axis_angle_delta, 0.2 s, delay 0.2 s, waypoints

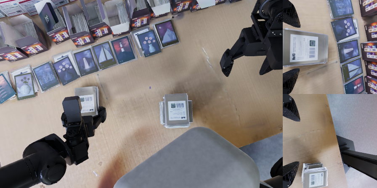R 257 -312 257, -43 12 -90, 27 96 0, 92. L 353 179 31, 55 -12 -83, -21 -98 0, 92. Camera 187 21 1020, 15 -5 -99, -32 -95 0

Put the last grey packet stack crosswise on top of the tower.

right position: 0.0 0.1 0.1; rotation: 0.34 -0.15 0.93 0.1; gripper: 9.2
left position: 0.7 -0.2 -1.1; rotation: -0.58 0.77 0.26 0.2
